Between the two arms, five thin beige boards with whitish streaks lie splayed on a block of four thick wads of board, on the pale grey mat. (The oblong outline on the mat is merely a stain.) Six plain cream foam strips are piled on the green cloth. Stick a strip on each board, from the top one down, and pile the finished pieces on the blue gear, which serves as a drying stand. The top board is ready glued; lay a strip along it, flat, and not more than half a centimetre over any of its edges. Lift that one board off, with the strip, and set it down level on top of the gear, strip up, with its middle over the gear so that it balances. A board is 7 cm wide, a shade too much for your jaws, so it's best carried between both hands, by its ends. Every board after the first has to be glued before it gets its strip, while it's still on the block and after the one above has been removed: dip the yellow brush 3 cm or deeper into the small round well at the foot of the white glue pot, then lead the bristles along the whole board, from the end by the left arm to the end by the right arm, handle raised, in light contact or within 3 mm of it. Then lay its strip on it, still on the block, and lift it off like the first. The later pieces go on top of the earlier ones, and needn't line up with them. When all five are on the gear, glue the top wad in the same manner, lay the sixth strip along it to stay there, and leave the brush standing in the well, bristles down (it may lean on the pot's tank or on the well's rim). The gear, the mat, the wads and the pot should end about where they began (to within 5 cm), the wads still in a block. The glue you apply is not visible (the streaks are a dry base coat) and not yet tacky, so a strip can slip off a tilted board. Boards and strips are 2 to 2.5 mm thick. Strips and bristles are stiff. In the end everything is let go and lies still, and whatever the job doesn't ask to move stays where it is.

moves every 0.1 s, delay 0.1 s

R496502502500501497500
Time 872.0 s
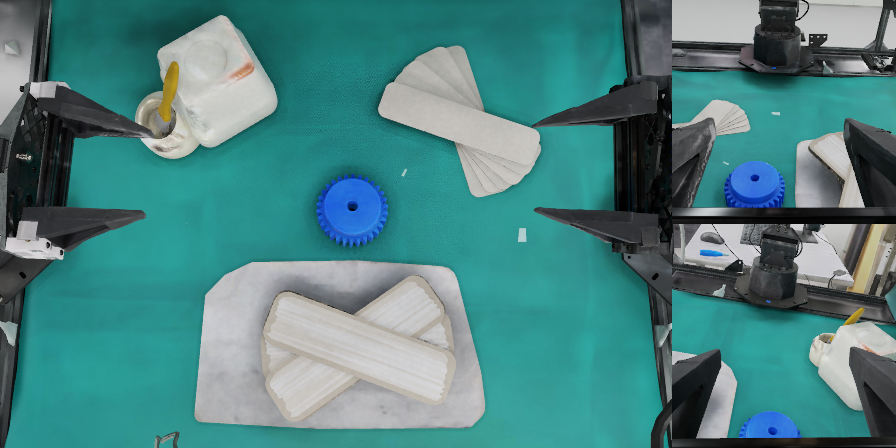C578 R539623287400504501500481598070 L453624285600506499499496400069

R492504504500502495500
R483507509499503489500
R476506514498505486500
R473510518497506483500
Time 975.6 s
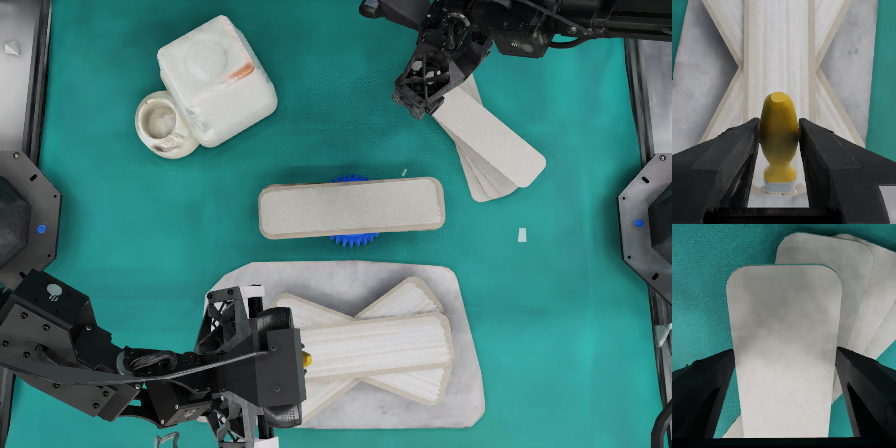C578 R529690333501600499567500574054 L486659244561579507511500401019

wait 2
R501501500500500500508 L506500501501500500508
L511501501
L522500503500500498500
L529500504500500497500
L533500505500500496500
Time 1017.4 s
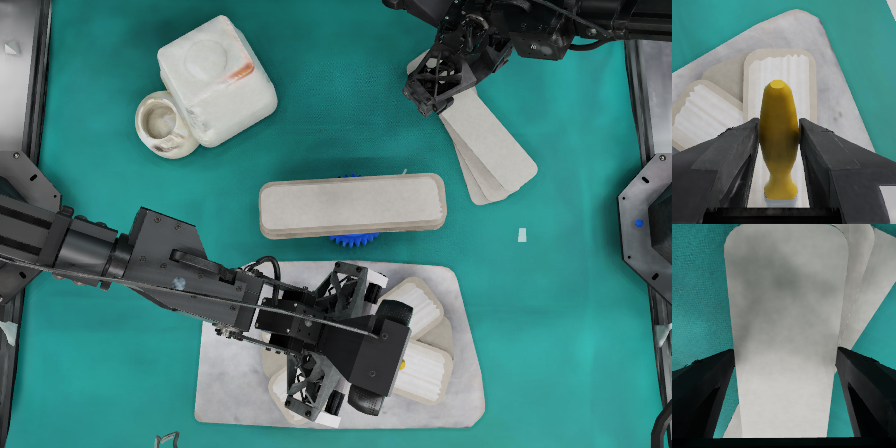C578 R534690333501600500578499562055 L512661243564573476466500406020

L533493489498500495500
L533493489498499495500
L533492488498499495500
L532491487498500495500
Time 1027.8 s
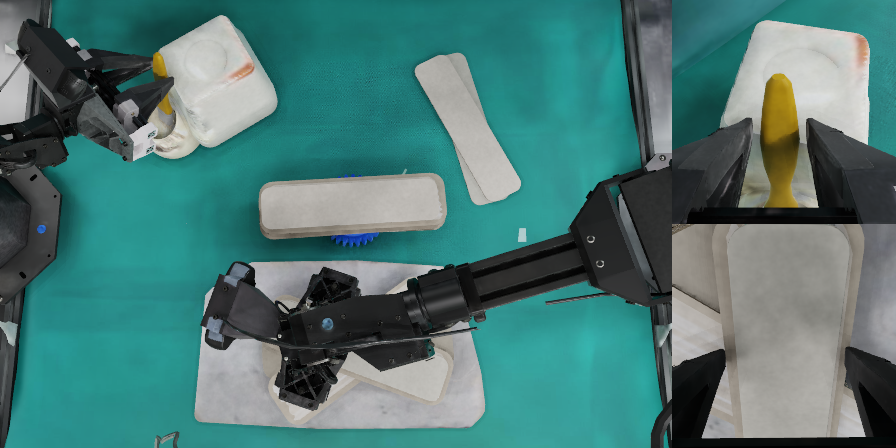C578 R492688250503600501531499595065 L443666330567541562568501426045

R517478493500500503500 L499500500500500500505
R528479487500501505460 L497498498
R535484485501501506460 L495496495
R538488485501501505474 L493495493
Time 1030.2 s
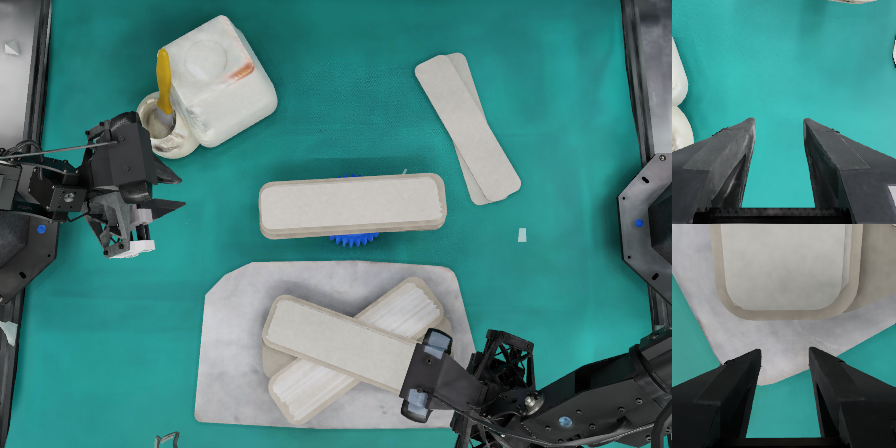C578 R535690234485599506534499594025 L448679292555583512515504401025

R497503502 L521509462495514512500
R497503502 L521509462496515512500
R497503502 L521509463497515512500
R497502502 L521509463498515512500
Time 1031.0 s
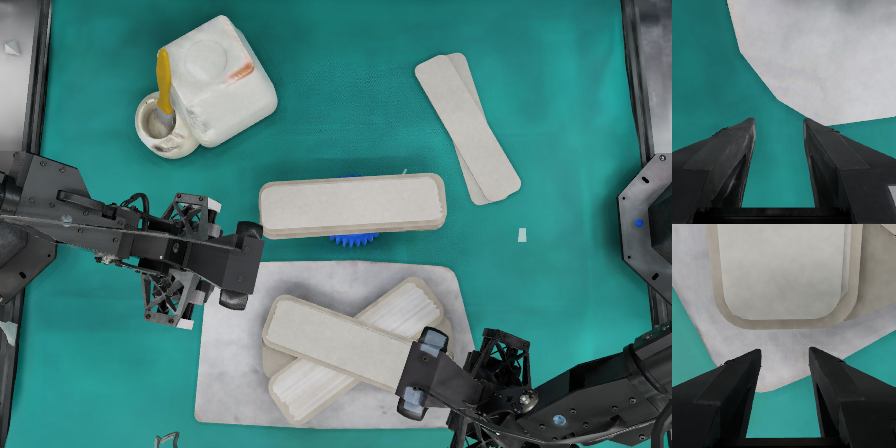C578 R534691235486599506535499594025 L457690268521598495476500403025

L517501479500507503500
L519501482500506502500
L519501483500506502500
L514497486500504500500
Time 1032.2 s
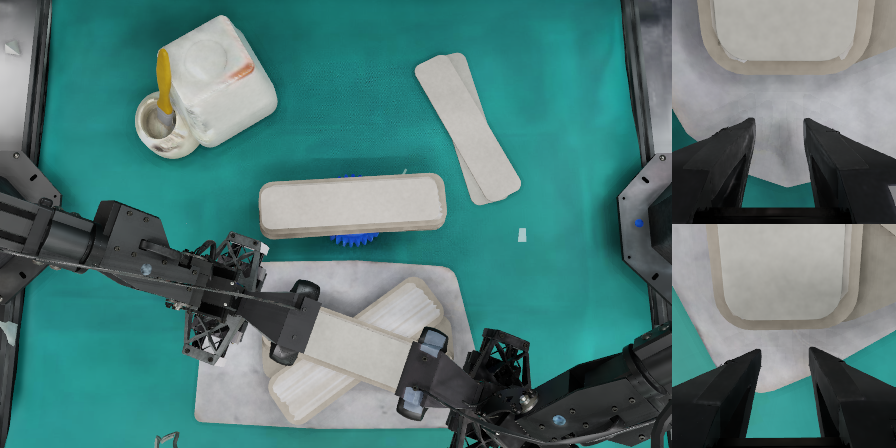C578 R534691235486599506534499594025 L466695261511599495466499406025

L510493494498500496500
L509492495499500496500
L509492495499500496500
L508492494498500497500
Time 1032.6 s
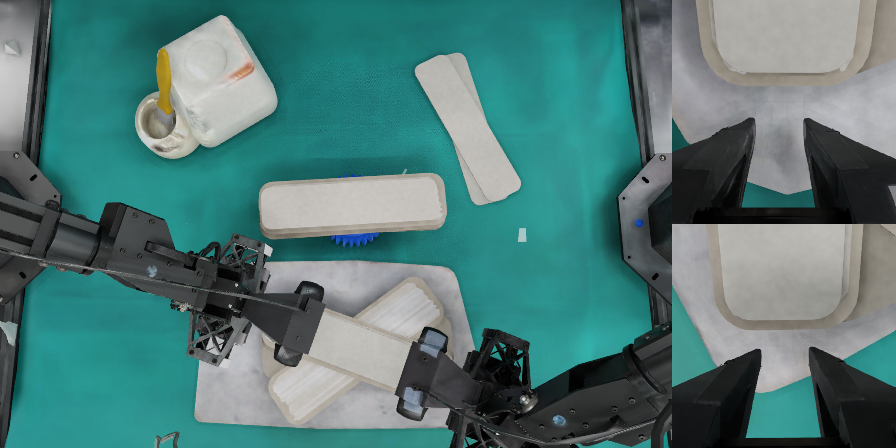C578 R534691235486599506534499594025 L466695260511599495467499406025

L508492495498500497500
L506494495499500497500
L505495497
L503495498
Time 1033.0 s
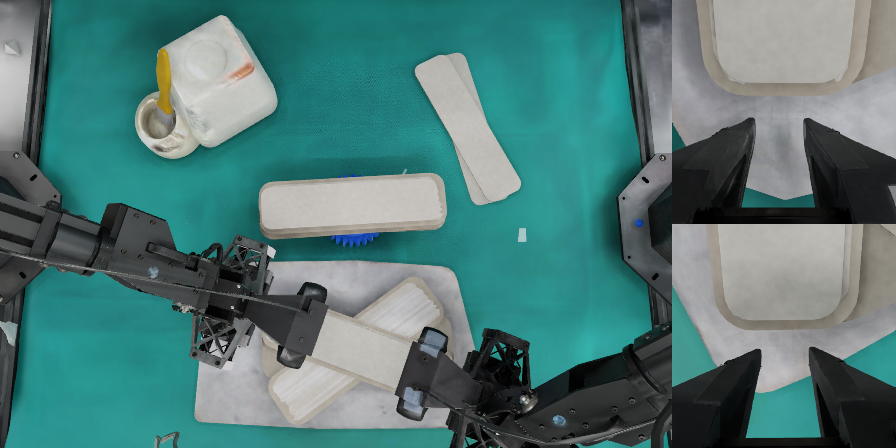C578 R534691235486599506534499594025 L468695259513599494466499406025

L502496500
L501497500
L501497500
hold
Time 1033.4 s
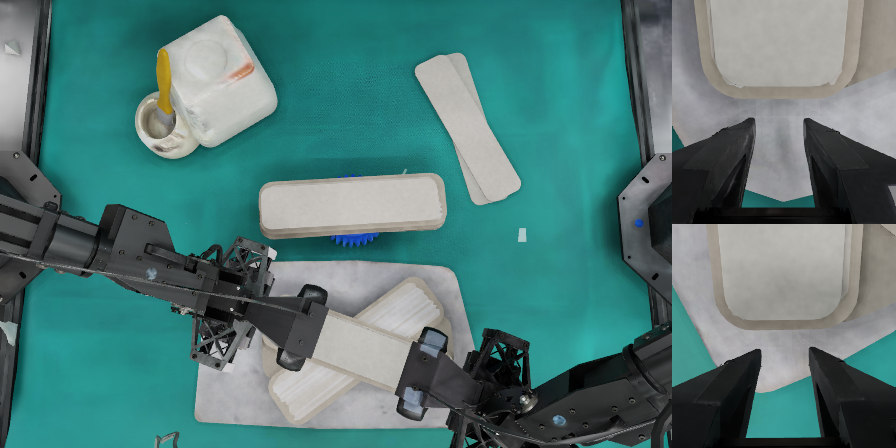C578 R534691235486599506534499594025 L468694259514599494466499406025

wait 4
R498500501 L502500499
R496500503 L504500499
R493500504 L507501497
R490500505 L509503496
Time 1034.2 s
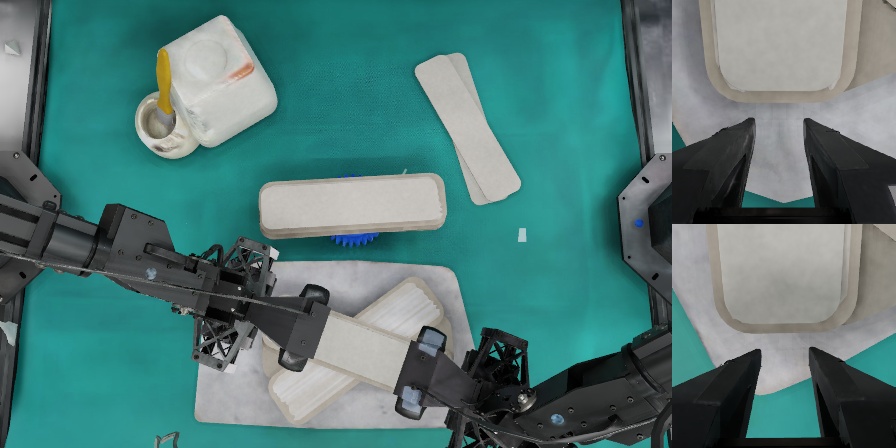C578 R533691235485599506534499594025 L470692259515599494467499406025

R489501506 L510505496
R489500505 L509506495
R491501505 L507506496
R489500506 L508505496
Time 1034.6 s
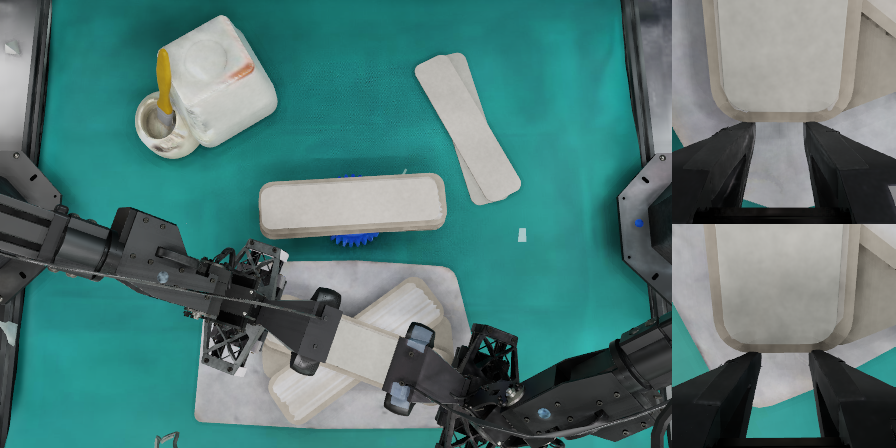C578 R531691236486599506534499594025 L472692258513599495466499406025

R489500507 L508505496
R489500507 L507505496
R489499507500502503500 L507504496
R489499507 L507503496
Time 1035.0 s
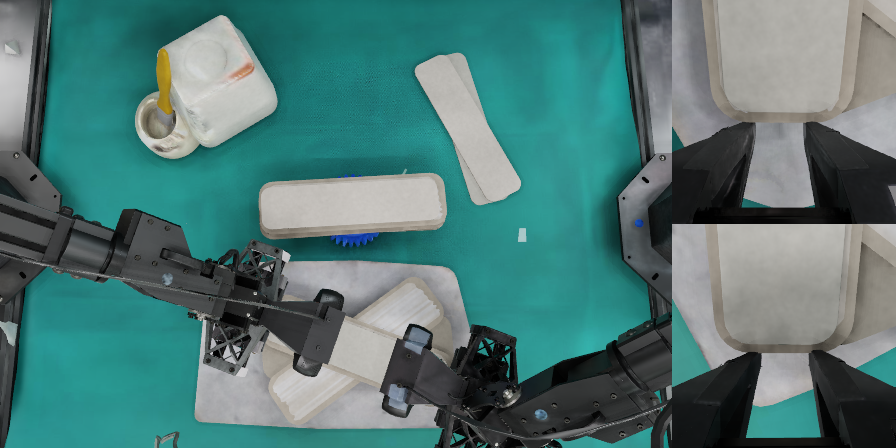C578 R531691236487599506533498594025 L472692258512599495466499406025

R489495507 L507499496
R489491507 L507496496
R489486507 L508491496
R489482507 L508487496
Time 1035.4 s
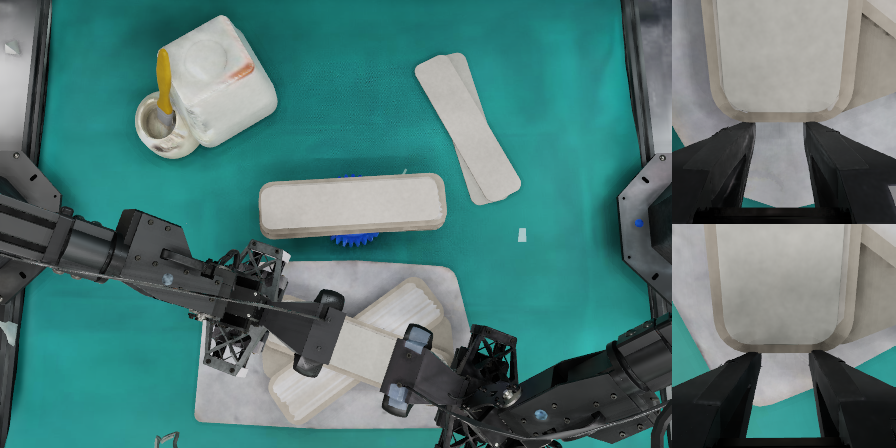C578 R532691236488599507534497594025 L472692258511599495466499406025

R488481507499501503500 L508485496
R487480506499501504500 L508485496499500497500
R487483506499502504500 L508489496499500497500
R488487506499502504500 L508491496498500497500
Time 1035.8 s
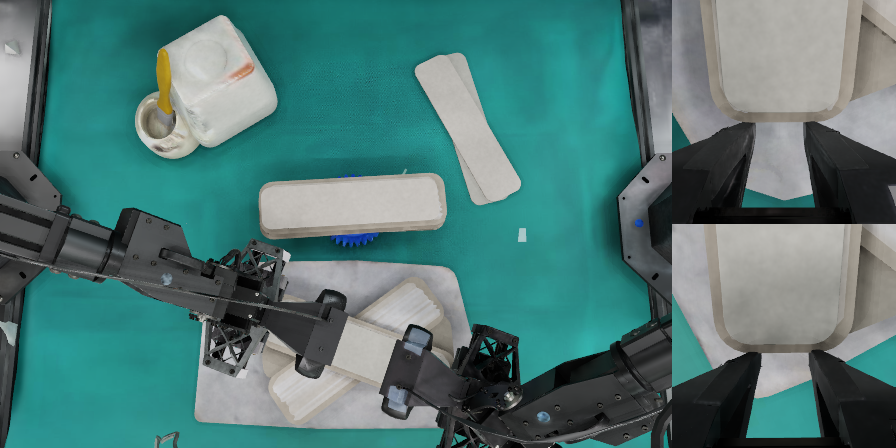C578 R532688236489599508533496594025 L472690258510599495466499406025

R488488506498502504500 L508493496498500496500
R488488506498501504500 L509493497499500496500
R487488506498502504500 L509493497499500496500
R488489506499502504500 L508493496498500496500
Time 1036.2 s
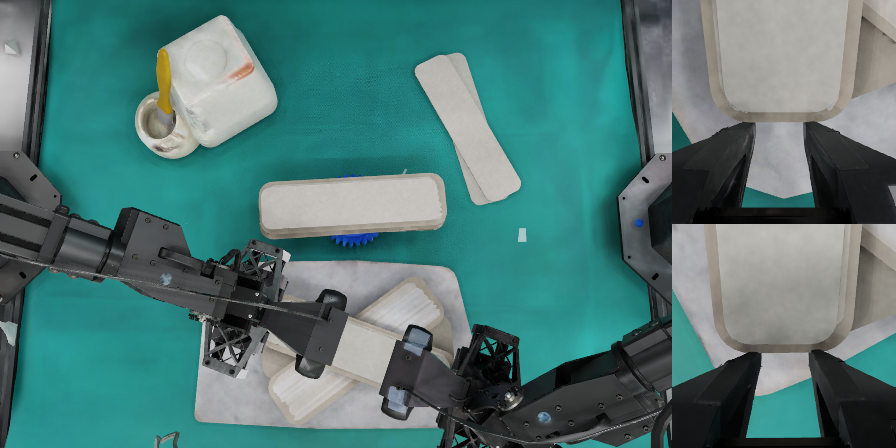C578 R532688236489599508533496594025 L472689258510599495466499406025

R488489506499502504500 L508493496498500496500
R487489506499502504500 L508494497499501496500
R487489506498502504500 L508494497499500496500
R488490506498502504500 L508494497499500496500
R488486506498502504500 L508490496498500497500
R488482506499502504500 L508486496498500497500
R487473507499501505500 L508478498499500496500
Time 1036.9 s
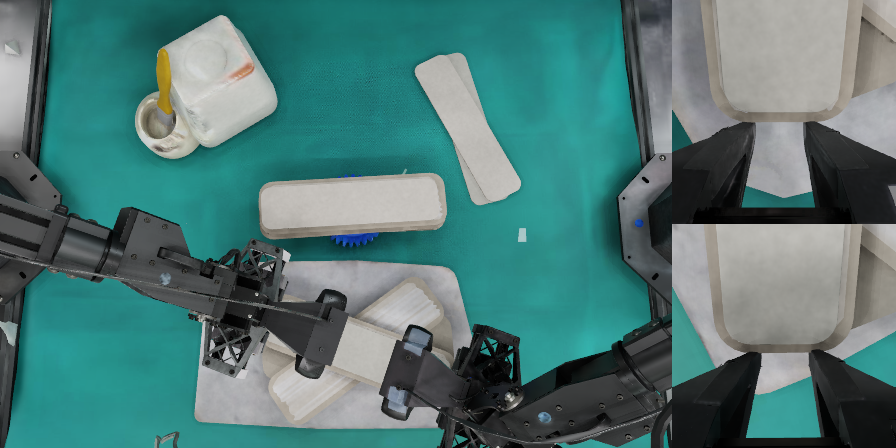C578 R532687236489599508533496594025 L472688258510599495467499406025

R487467509498501504500 L508471499499500496500
R488469517498499504500 L507473504499498496500
R489474526498498504500 L507479510499496497500
R489482539499497504500 L506486518499494497500
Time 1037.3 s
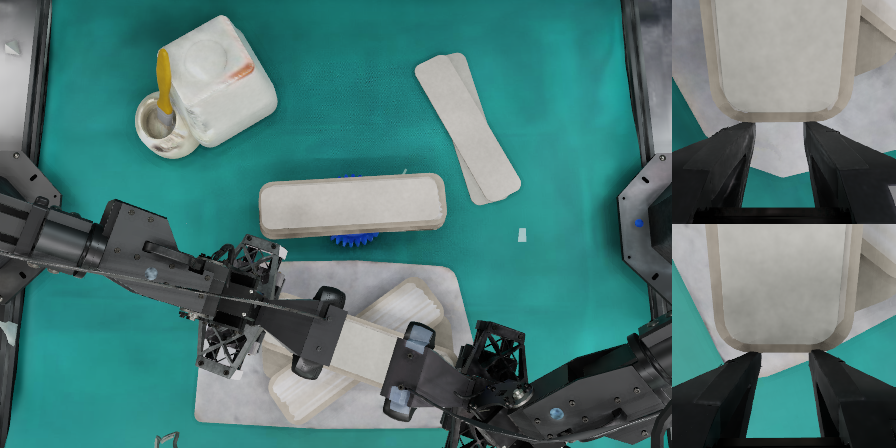C578 R531680237488599506529498596025 L471682258510599495467499405025

R492490550500496504500 L507491525499492496500
R490493545500497504500 L506494522499493496500
R489493545499497504500 L505495523499492496500
R490493546499495505500 L505496524499492496500
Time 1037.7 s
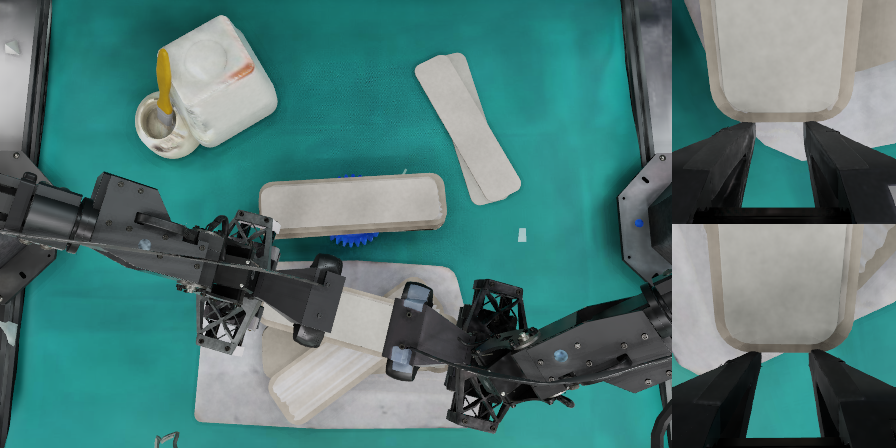C578 R532679249489599505522498598025 L471680266510599496475499403025

R491493544499496505500 L506496523499492496500
R491493544499496505500 L506496524499492496500
R491493545499495505500 L506496525499492496500
R491494541500496505500 L506497524500493496500
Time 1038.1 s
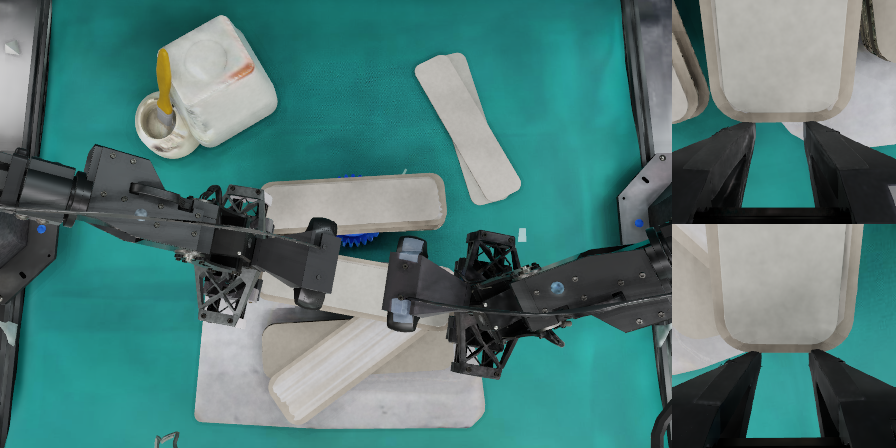C578 R532679263489599503514499599025 L470680274511599497484499401025

R491493541499495505500 L507497524500492496500
R491493542499494505500 L506497525500492496500
R491493539499495505500 L507496523499493495500
R492493538499495505500 L506496525500493495500
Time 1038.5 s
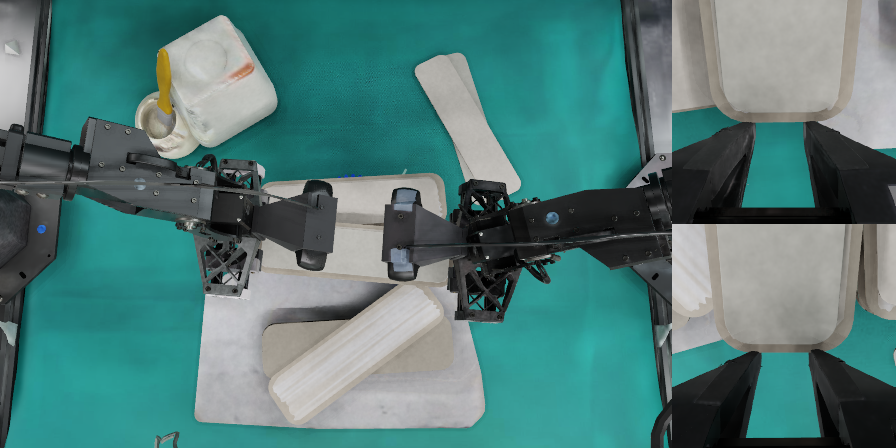C578 R532679277489599502506499600025 L469680281511599498493499400025

R491493537499495506500 L506497525500493496500
R492493532499496506500 L507497521500493496500
R492496527499496505500 L507500519500494496500
R491497521499496505500 L507501516500495496500
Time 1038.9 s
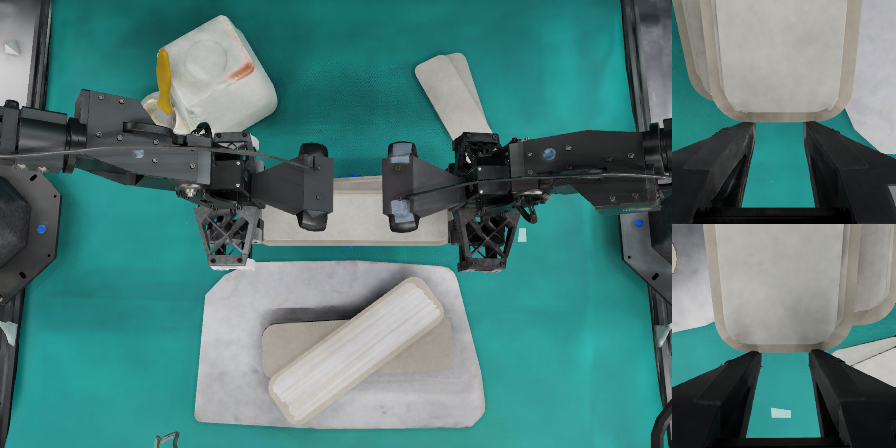C578 R532679289489599500498500600025 L469680289512599499501499400025

R491498514499498505500 L506502513500496496500
R491503507499499505500 L506506508500498497500
R492508502499500505500 L507509505500499497500
R493509500499500504500 L507510504
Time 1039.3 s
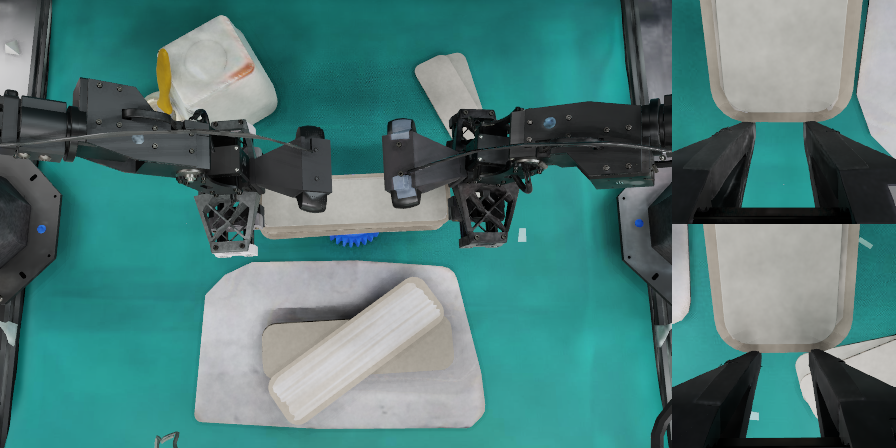C578 R532680294487599500496500600025 L469681291513599500504499400025

R492508499499500504500 L507511503
R493508498500500503500 L507511503
R493508497500501503500 L506512502
R492507497499500504500 L506511502
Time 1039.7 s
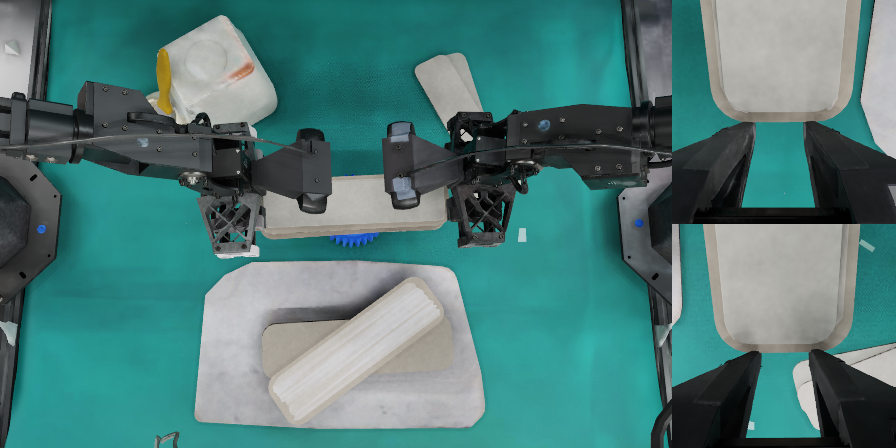C578 R532683294487599500496500600025 L469684291513599500504499400025

R492506497499501504500 L506509502
R493506497499501503500 L506508502
R493503497499501503500 L506506502
R493501497499500503500 L506505502
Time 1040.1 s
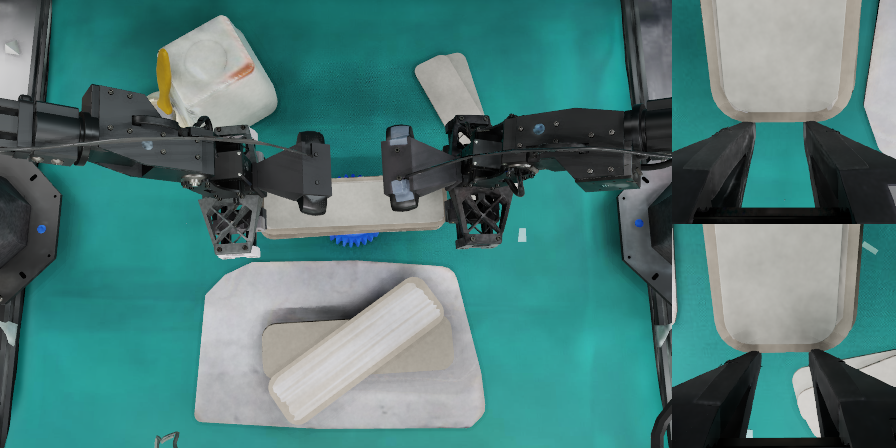C578 R532685294488599500496500600025 L469686291513599500504499400025

R493500497499500504500 L506504502
R493500497499501504500 L506504502
R493500497499501503500 L506503502
R492499497499501503500 L506503502
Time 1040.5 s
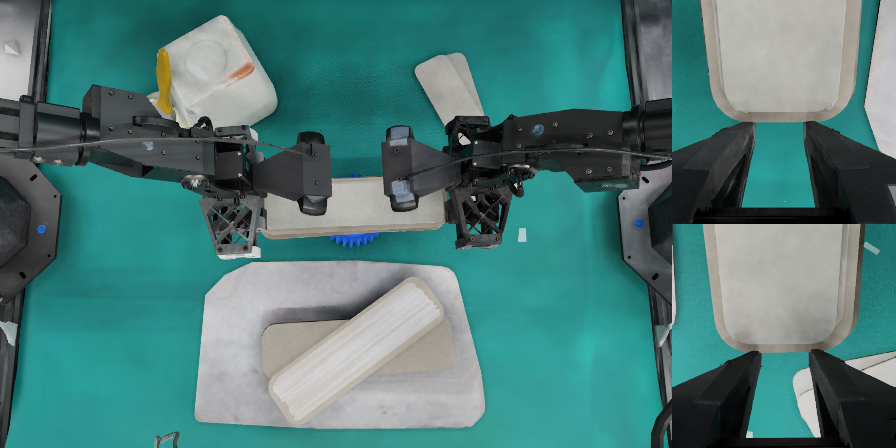C578 R532685294487599500496500600025 L469686292513599500504499400025

R493499497499500503500 L506503502
R492499497499501504500 L506503502
R492499497499501504500 L506503502
R496499497500500503500 L503503502
R500499498500500503500 L500503501
R506499499499501503500 L493502501
R512499499499501503500 L487500500
R517499499 L483501501
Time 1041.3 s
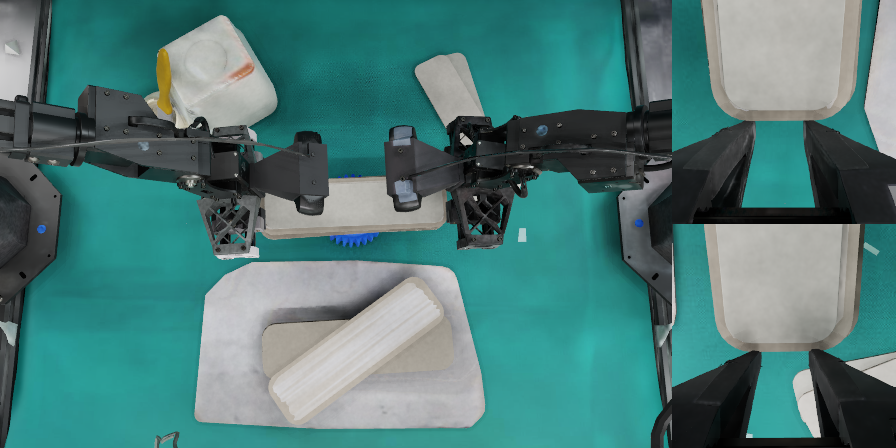C578 R533685294485599500496500600025 L468685291516599500504499400025

R518500501 L481503500
R515500504499502500540 L484501502500498500525
R512500506499504500540 L487498504500497499525
R514498515500510499531 L482490511500492495514
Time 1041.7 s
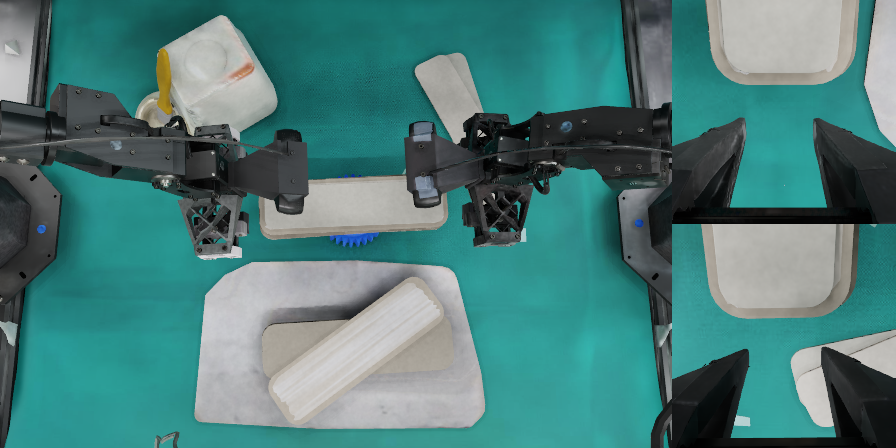C578 R537685295484599500497500600058 L464683291518598500505499400047

R517498522499516497512 L476483518501487492500
R513499517499512497500 L481488516501490494500
R510499517499512498500 L479490517501491495500
R509499518499514498500 L474490519501490494500
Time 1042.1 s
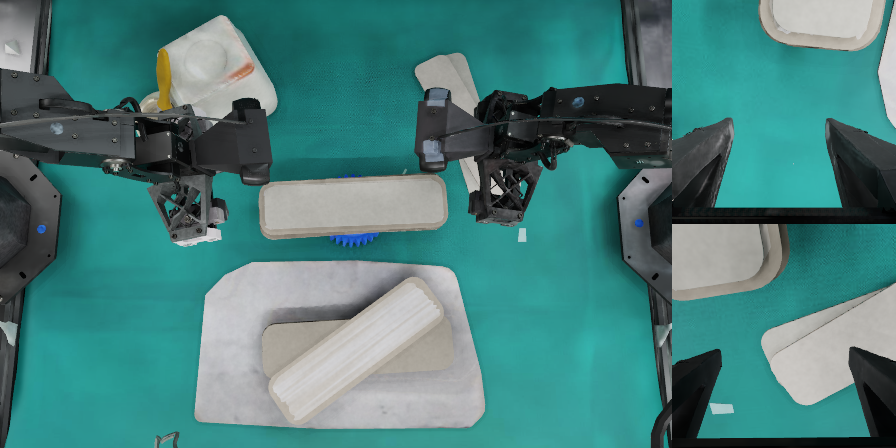C578 R541684303487599502514500599070 L457676296529596505518499402049

R508498520499514498500 L473489521501489493500
R505497522500515498500 L471490523502488493500
R501497522500516499500 L470490524503487493500
R500498521499514499500 L471492524503488494500
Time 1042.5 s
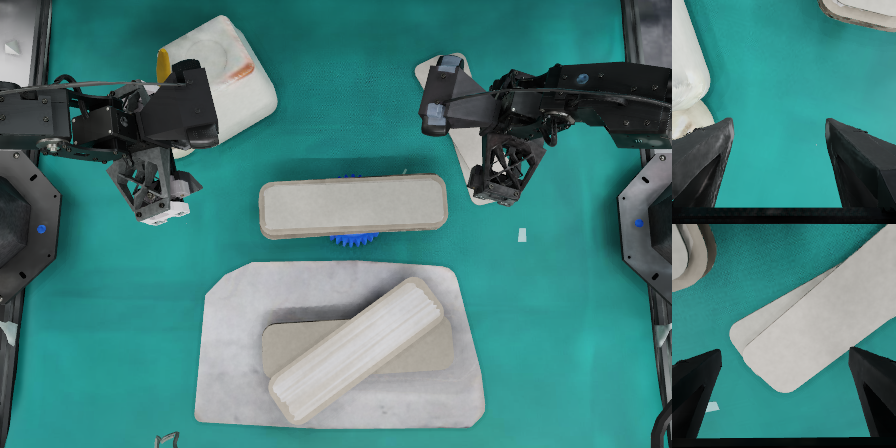C578 R543683310490599504530500595070 L450670303538592511531499405049

R498500522498515498500 L472493526503488494500
R496501524498517497500 L472494529503487494500
R496501520498515498500 L477497525503488495500
R494500523498516498500 L481499529504487494500
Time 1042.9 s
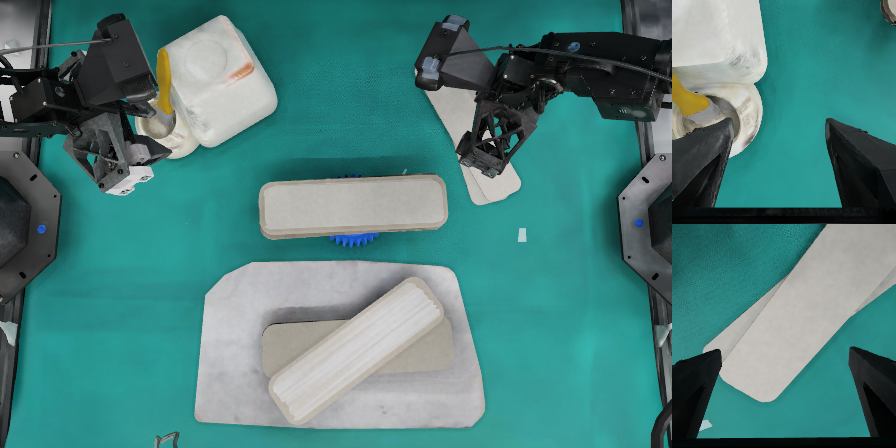C578 R542683319493600504550500587070 L441663313546586523546499411049

R492500526498519498500 L483500533505486493500
R494501519499514498500 L488503525503489496500
R493501520499514498500 L496506525503489496500
R490500523498517498500 L504508528505488495500
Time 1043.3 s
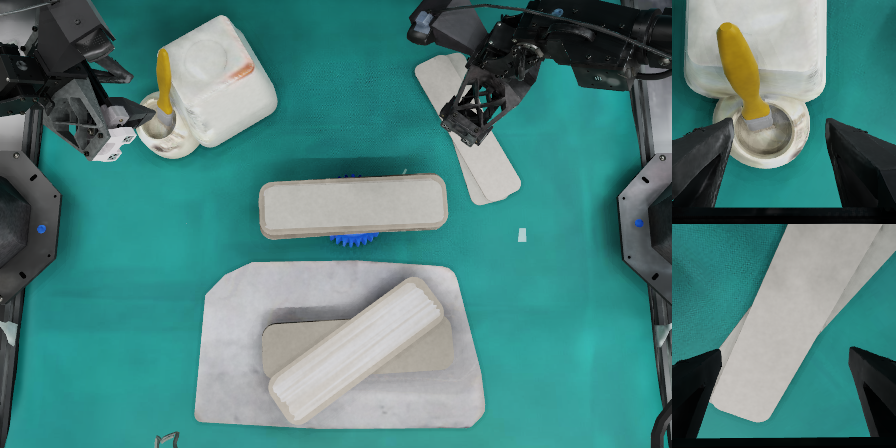C578 R540683325496600504563499578070 L438661321550580533557499418049

R488500527497520498500 L506510526504490496500
R489500526497519498500 L505512518503494499500
R490500520498515499500 L503512511501496501500
R491500515498512499500 L500512506501498503500
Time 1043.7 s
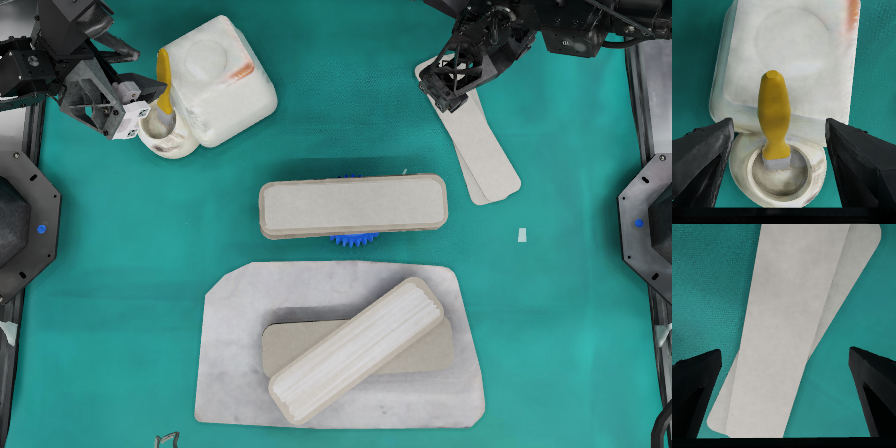C578 R537683334500600502579499562070 L441661329552574543566498425049

R492499512498510500500 L499512502500500504500
R494500510499509500500 L498512501499501504500
R495499509499508500500 L499511500499501503500
R495500508499506500500 L499511500499500503500
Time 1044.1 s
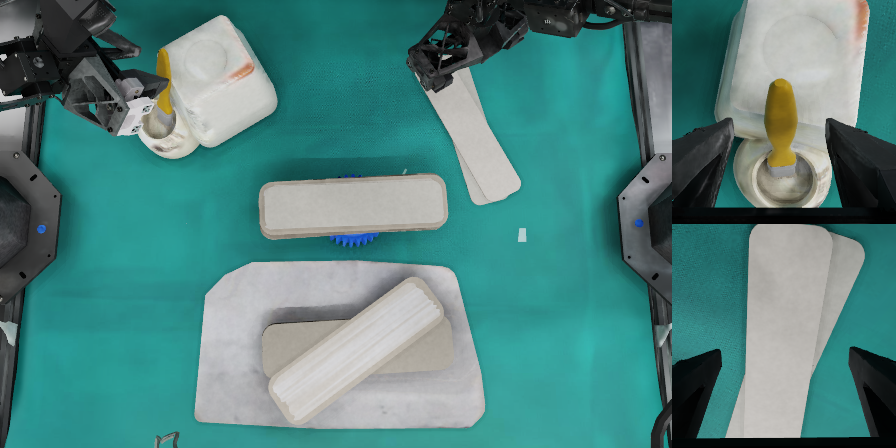C578 R535683338501600501585499553070 L441661329552573544566499425049

R496500506499505500500 L498511500498500503500
R496499506499505500500 L498509500
R496499506499506500500 L499506500
R495499506499505501500 L499504501
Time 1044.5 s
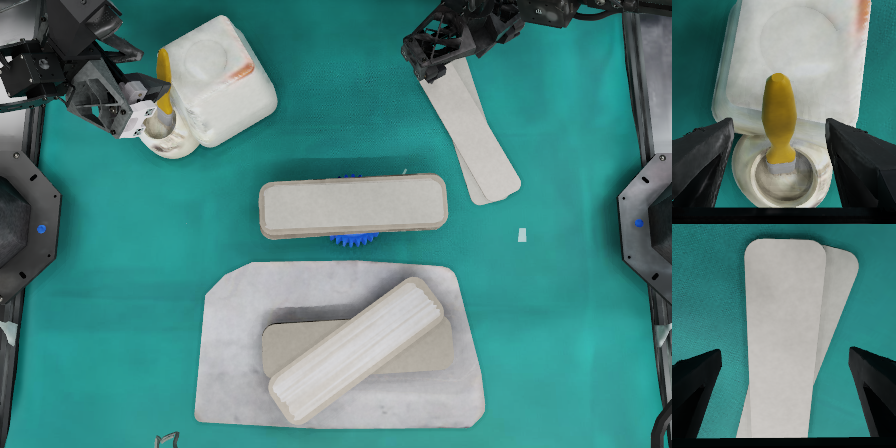C578 R534682341501600500588499547070 L441664329550575543566499425049

R497499503499504501500 L499501501
R498499501
R498499500
R498499500
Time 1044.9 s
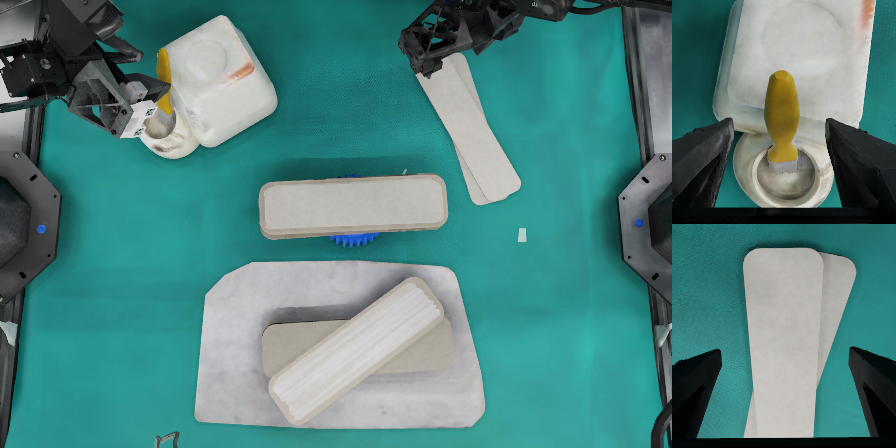C578 R533682341501600499589499546070 L440664329550576543566499425049

R498499500
hold
hold
hold
hold
